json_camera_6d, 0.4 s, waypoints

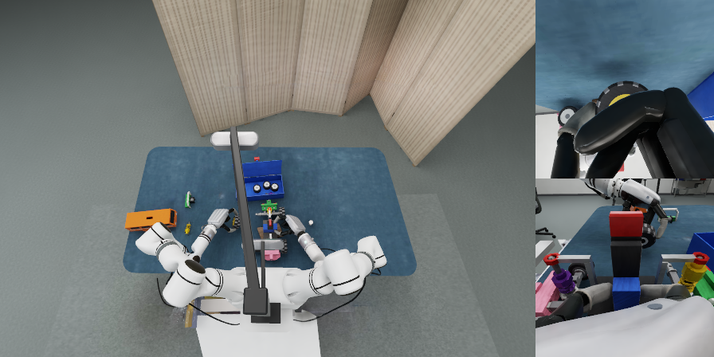R 38 239 1243, -93 20 30, -3 -87 49, 29, tips -1 94 125, -16 120 152, -14 79 81, -30 80 71, -46 83 61. L -166 221 1285, 77 32 55, 7 -90 42, 66, tips 3 78 137, 18 139 150, 18 80 81, 34 81 71, 54 79 71. Camera 1288, -1 -48 -88
{"right": {"position": [0.038, 0.239, 1.243], "rotation": [-0.365, -0.442, -0.820, -0.033, -0.873, 0.486], "gripper": 0.029, "thumb": [-0.001, 0.094, 0.125], "index": [-0.016, 0.120, 0.152], "middle": [-0.014, 0.079, 0.081], "ring": [-0.030, 0.080, 0.071], "little": [-0.046, 0.083, 0.061]}, "left": {"position": [-0.166, 0.221, 1.285], "rotation": [-0.636, 0.286, 0.717, 0.070, -0.903, 0.423], "gripper": 0.066, "thumb": [0.003, 0.078, 0.137], "index": [0.018, 0.139, 0.150], "middle": [0.018, 0.080, 0.081], "ring": [0.034, 0.081, 0.071], "little": [0.054, 0.079, 0.071]}}

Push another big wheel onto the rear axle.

{"right": {"position": [0.038, 0.242, 1.245], "rotation": [-0.366, -0.450, -0.814, -0.029, -0.869, 0.494], "gripper": 0.000, "thumb": [-0.001, 0.094, 0.125], "index": [-0.016, 0.120, 0.151], "middle": [-0.014, 0.079, 0.081], "ring": [-0.030, 0.080, 0.071], "little": [-0.046, 0.083, 0.061]}, "left": {"position": [-0.111, 0.188, 1.304], "rotation": [-0.356, 0.453, 0.817, -0.026, -0.879, 0.476], "gripper": 0.021, "thumb": [0.003, 0.078, 0.137], "index": [0.018, 0.139, 0.150], "middle": [0.018, 0.080, 0.081], "ring": [0.033, 0.081, 0.071], "little": [0.054, 0.079, 0.071]}}
